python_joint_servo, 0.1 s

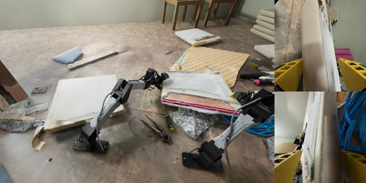R joints -52 133 107 -76 -66 -32, 376 -549 121, 68 62 -39, -5 -50 -87, 91. L joints -30 159 130 13 27 -73, 585 -120 79, 51 -82 -26, -2 -31 95, 83. Camera -306 -6 756, 73 10 -68, 14 -99 0
right.servo_j([-0.915, 2.317, 1.871, -1.323, -1.154, -0.555])
right.gripper.move(0.091)
left.servo_j([-0.531, 2.778, 2.264, 0.226, 0.473, -1.268])
left.gripper.move(0.083)

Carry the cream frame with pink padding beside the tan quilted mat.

right.servo_j([-0.943, 2.401, 1.896, -1.384, -1.236, -0.505])
left.servo_j([-0.523, 2.767, 2.204, 0.247, 0.368, -1.360])
left.gripper.move(0.082)
